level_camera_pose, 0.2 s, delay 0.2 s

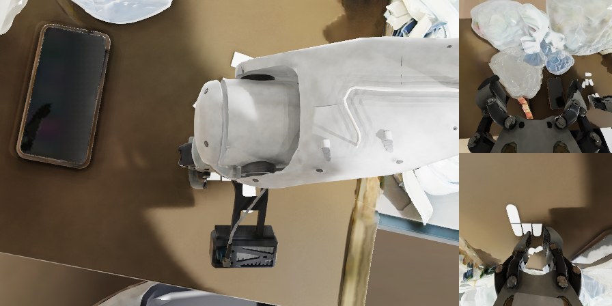R 140 858 149, 1 100 0, -100 1 -3, 24. L -137 630 294, 20 59 78, 97 -1 -24, 120. Camera 880, 18 97 19, 98 -18 0
R535715287501600500400501497024 L466657324520559578597499476120

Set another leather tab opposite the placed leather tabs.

R539712301500600500414500448025
